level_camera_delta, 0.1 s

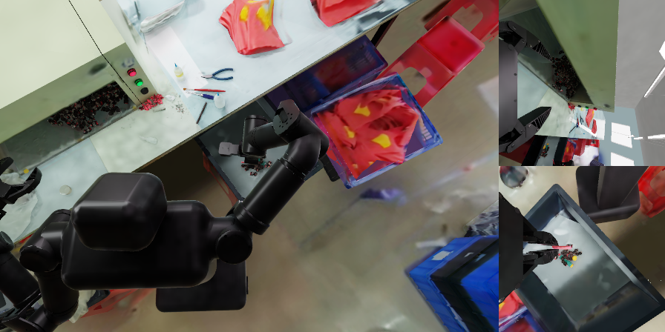R 14 1219 312, 0 100 -1, 9 1 100, 7. L -717 921 242, 32 29 90, 94 1 -34, 94. Camera 1117, 0 97 24, 100 0 0

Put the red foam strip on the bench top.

R452466515501482500493
